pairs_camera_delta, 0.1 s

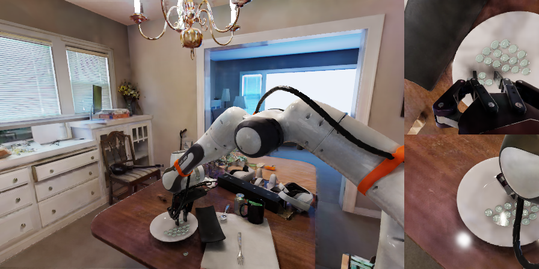R -100 414 936, 0 98 20, -75 13 -65, 42. Camera 621, 0 -98 -20

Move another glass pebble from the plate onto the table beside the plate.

position x=+3 y=+4 z=+0 rotation rx=+0.3 ry=-0.1 rz=+0.0 grip=-1
